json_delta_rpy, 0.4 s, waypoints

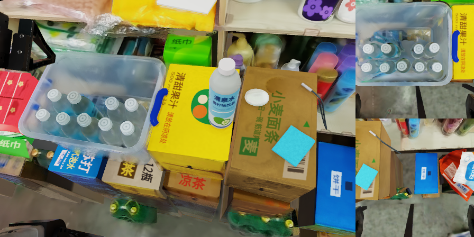R 267 -357 321, 47 -1 -88, -2 -100 1, 98. L 277 355 311, 45 -2 -89, -2 -100 1, 98. Camera 63 30 590, 43 17 -89, 19 -98 -10

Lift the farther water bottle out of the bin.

{"left": {"position": {"x": 9.1, "y": -9.2, "z": -33.0}, "rotation": {"roll": 0.0, "pitch": -0.5, "yaw": -0.4}, "grip": 0.88}}
